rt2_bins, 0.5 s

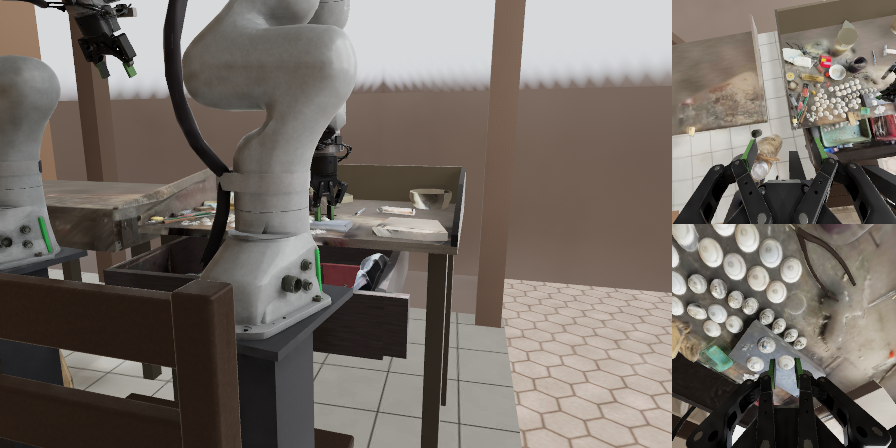R 521 -148 30, 0 0 -100, 78 -63 0, 33. L 348 359 396, 49 2 -87, 0 -100 -2, 88. Camera -576 -656 261, 90 39 -21, 40 -92 0

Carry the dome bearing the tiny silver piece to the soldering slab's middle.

0 128 128 128 128 127 128 183 128 128 128 128 128 128 0
